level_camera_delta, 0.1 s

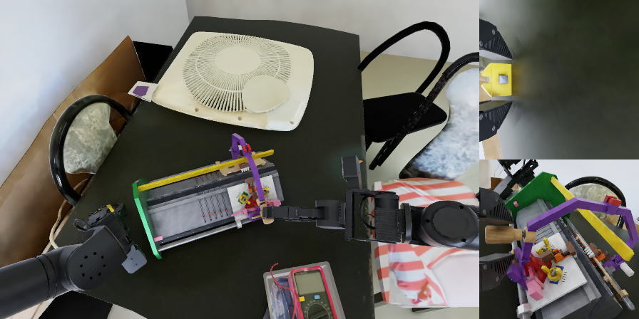R 77 618 273, -84 49 23, 54 81 24, 40. L -387 732 321, -46 67 58, -78 0 -62, 55. Camera 750, 0 82 58, 100 0 0

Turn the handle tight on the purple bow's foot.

R494497493505501484501 L500500500500500500501
